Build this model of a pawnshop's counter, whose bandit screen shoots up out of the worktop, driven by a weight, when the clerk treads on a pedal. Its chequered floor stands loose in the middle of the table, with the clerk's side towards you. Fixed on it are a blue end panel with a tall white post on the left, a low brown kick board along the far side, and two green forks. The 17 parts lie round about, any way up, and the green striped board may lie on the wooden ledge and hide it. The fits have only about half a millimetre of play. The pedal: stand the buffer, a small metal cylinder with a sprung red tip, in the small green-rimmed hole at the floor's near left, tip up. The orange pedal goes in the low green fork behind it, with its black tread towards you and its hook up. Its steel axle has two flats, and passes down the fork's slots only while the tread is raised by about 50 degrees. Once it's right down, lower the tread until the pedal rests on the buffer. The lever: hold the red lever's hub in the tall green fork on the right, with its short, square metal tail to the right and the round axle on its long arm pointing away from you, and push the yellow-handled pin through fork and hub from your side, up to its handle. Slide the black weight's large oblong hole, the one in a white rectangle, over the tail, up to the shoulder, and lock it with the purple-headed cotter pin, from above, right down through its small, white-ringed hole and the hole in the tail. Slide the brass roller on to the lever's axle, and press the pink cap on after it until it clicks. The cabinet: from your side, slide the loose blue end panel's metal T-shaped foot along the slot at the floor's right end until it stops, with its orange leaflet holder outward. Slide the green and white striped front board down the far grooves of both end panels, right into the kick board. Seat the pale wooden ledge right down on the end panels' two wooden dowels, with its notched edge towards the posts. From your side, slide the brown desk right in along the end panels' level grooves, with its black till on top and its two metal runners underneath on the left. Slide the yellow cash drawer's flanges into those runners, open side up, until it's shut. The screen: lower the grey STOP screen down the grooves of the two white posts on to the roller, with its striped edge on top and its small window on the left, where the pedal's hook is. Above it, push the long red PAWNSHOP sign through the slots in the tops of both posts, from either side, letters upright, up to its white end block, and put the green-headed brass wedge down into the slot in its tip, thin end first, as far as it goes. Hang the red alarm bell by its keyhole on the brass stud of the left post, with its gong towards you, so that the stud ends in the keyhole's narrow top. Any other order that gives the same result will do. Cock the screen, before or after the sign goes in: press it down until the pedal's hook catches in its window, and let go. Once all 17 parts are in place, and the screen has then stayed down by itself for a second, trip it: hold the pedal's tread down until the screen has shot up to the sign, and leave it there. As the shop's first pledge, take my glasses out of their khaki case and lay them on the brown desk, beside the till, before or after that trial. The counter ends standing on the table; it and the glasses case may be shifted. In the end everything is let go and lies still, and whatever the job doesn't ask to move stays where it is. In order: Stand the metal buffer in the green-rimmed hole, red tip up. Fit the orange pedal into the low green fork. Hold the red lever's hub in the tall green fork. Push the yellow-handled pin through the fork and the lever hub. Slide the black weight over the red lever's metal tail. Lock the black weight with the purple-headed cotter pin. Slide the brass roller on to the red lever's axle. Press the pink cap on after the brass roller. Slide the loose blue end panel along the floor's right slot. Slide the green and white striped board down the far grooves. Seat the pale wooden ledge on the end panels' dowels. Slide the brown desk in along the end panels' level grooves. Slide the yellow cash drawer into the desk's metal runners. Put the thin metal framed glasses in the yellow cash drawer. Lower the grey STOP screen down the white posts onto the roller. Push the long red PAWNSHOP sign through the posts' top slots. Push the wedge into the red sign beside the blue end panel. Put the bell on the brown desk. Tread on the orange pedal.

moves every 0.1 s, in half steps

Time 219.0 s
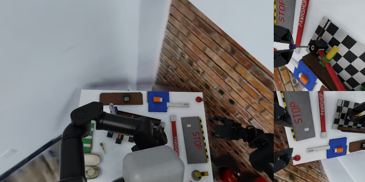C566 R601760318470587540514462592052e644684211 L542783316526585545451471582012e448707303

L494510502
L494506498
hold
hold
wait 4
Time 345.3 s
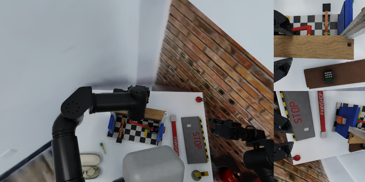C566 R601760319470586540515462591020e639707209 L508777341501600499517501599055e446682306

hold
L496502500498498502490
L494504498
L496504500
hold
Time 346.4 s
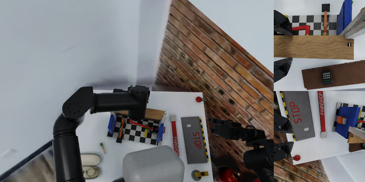C566 R601760319470586540515462591020e639707209 L507778341499600498515502599055e447682306

L500504498
L500504498
L500504498
L500504498
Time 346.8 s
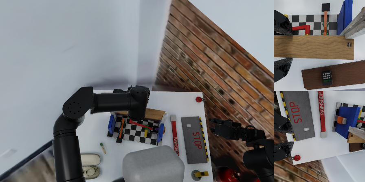C566 R601760319470586540515462591020e639707209 L507778341499600499515501599055e447683306

L500508498
L500510498
L500508498
L498504500
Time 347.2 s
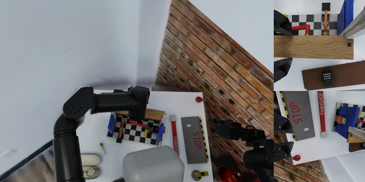C566 R601760319470586540515462591020e639707209 L508779341500600499516501599055e447684306

L498504500
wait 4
L498502500500500502490
L498504500500500504490
hold
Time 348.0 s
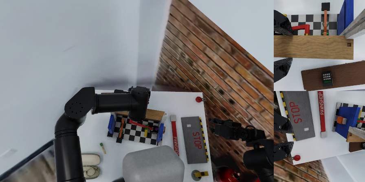C566 R601760319470586540515462591020e639707209 L508780341498600498516502599055e448684306

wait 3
L498500500
L498502500
L498504500
L498506500
L498506500
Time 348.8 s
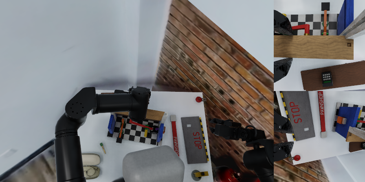C566 R601760319470586540515462591020e639707209 L508781341498600499516502599055e448684306

hold
hold
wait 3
L500502500500500502514
L500502500500500502512
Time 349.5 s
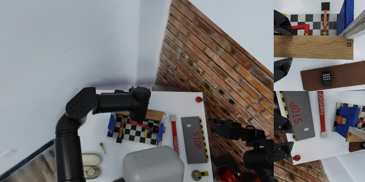C566 R601760319470586540515462591020e639707209 L508781341498600498516502599055e449684306

L500502500500500500511
L504496502502500498505
L506496502
L508494497
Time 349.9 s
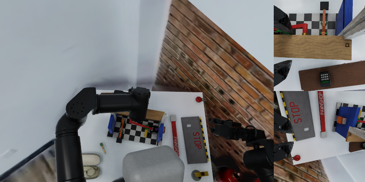C566 R601760319470586540515462591020e639707209 L507782341497600499515501599066e448685306

L508494497
L508494499
L506496500
L506496500
L506494500
L508494499
L508494499
L508494499
L508494499
L508496499
L506496500
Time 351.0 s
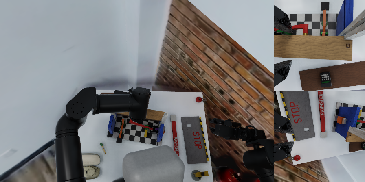C566 R601760319470586540515462591020e639707209 L507781341497600499515501599067e448684306

L504498500
L504498500
L504498500
L504498500
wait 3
L502486500
L502474500
L498460506500504502500
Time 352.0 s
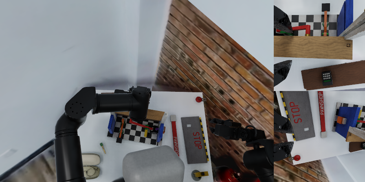C566 R601760319470586540515462591020e639707209 L508779341498600499515501599067e448683306

L495456508500508502500
L489460521504518502500
L484466525504524504500
L472480532504530506500
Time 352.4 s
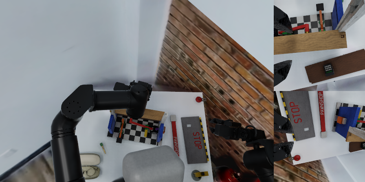C566 R601760319470586540515462591020e639707209 L507770344496600501530500595067e447675306

L471492536506536506500
L467504537504536506484
L469508536505536508484
L467512539505534508487
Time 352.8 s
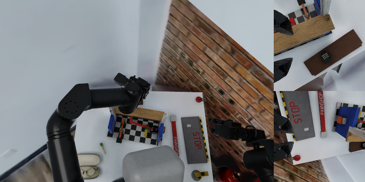C566 R601760319470586540515462591020e639707209 L503770351494600506556498583054e444672305

L467516539505534508495
L467520539505534508500
L469524536504534506500
L471528536504534506500
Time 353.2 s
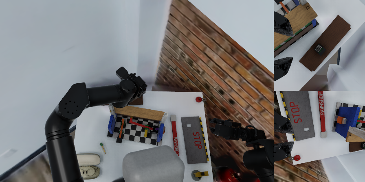C566 R601760319470586540515462591020e639707209 L499774358493599512576498565051e443672305

L469534536505534508500
L472536532505534508500e518492503
L474538530504534506500e526488502
L470536534507536510500
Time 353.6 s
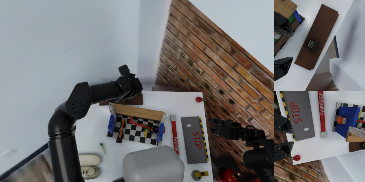C566 R601760319470586540515462591020e639707209 L496780364493598517590499543051e445672305

L468540534507536510500
L476546528505536508500
L478544526504532506500e538504505
L483530517502520504500e542488503
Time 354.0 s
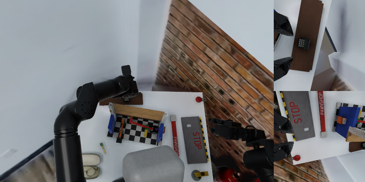C566 R601760319470586540515462591020e639707209 L493789369495598522598501520051e450675306

L479520518505514508500
L481522519504512506500
L487526513502512504500
L489522511500510504500e530504500
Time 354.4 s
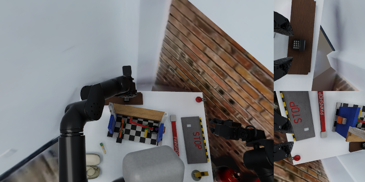C566 R601760319470586540515462591020e639707209 L491793372495597524599503511051e455675306

L489512509500506504500
L489508509
L491510509502502502500
L494514506502504502500e520502499
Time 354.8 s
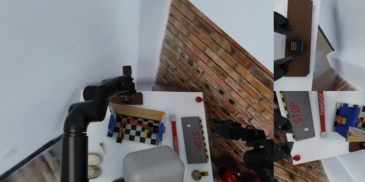C566 R601760319470586540515462591020e639707209 L490795373495597525600503508051e458676306

L494514504500504502500e524502498
L490512507500504504500
L491508509
L494506502
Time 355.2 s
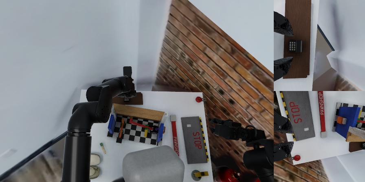C566 R601760319470586540515462591020e639707209 L490797374494597525600504506051e461677306

L496502502
L496500502
L496500502
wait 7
L498514506502502498500
L499526510
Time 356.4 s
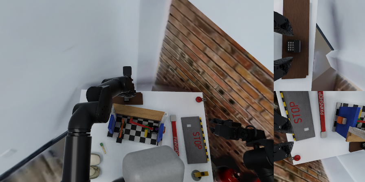C566 R601760319470586540515462591020e639707209 L489798375495597526600504505051e461678306

L496522506
L500518504
L501518508
L498522506
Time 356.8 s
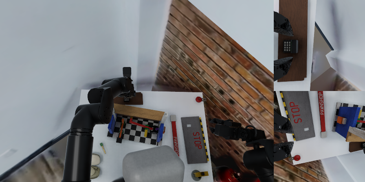C566 R601760319470586540515462591020e639707209 L489802376495597526600504505051e462682306

L498518504
L500514504
L500508502
L500508502
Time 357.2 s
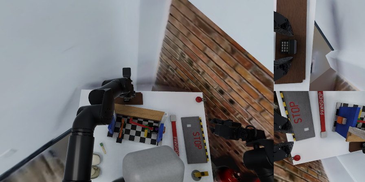C566 R601760319470586540515462591020e639707209 L489804377495597526600504505051e462685306

L500510502
L500514502
L500510502
L500504504
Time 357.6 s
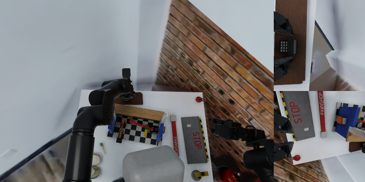C566 R601760319470586540515462591020e639707209 L489806377496597526600503506051e462687306

L500502504
hold
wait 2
L500500500500500500460
L500500500500500500460
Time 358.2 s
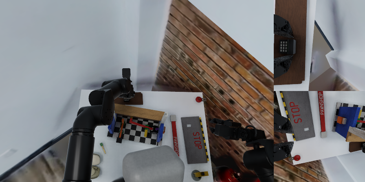C566 R601760319470586540515462591020e639707209 L489806377496597526600503506039e462687306

L500500500500500500460
L500500500500500500464
L500500500500500500464
L500500500500500500464
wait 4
L498484500
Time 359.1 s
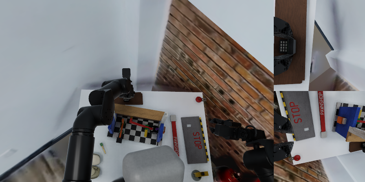C566 R601760319470586540515462591020e639707209 L489806377496597526600503506036e462686306

L498470500500500498490
L492438503502500496490
L490416503504498494490
L490394497505498492490e475392488
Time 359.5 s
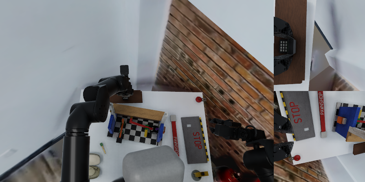C566 R601760319470586540515462591020e639707209 L488797376498596526600501506036e458677306

L489384491503500492490e472386478
L481380485504500496490
L481380485506500494490
L486380479508500493490
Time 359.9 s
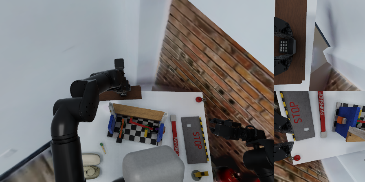C566 R601760319470586540515462591020e639707209 L485772373503596529600495506036e451654300

L489378481510500493490
L488382473510500493490
L486384467512498493490
L483390455514498495490
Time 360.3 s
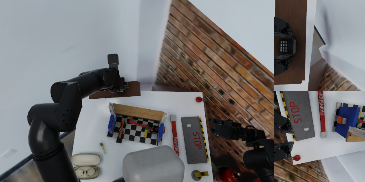C566 R601760319470586540515462591020e639707209 L482749367507593536599490506036e442636288

L480396447516498499490
L481408433518498499490e471418400
L482416425520498499490e474426390
L490446421516498499490
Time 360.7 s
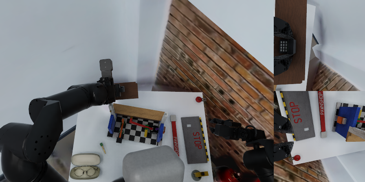C566 R601760319470586540515462591020e639707209 L479732354507588548599489506036e436622270

L500468424510498497490
L505484433506500498490
L510494439506500496490
L517506433504500494490
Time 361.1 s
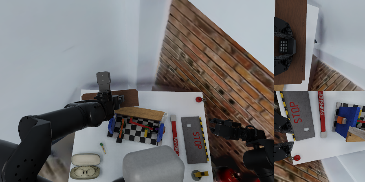C566 R601760319470586540515462591020e639707209 L480730341508585552599486507036e433617259

L521512424
L527518428500504496490
L529524434498506496490
L529530432496506498490
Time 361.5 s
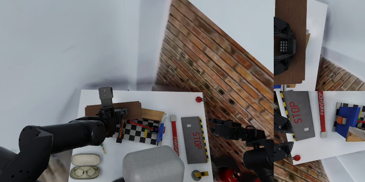C566 R601760319470586540515462591020e639707209 L484734328511585551598484506036e433616256

L532534440494508500490
L536542441492512503490
L536544445490510505490
L523530464492508505490
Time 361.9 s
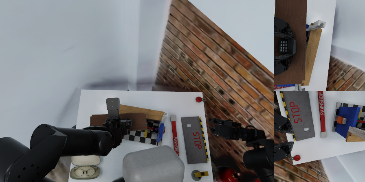C566 R601760319470586540515462591020e639707209 L490741318512588547599485502036e436616259

L524530466494508504490e509514535
L529540460492508505490e515520547
L538552445486512505490
L523534464492510503490
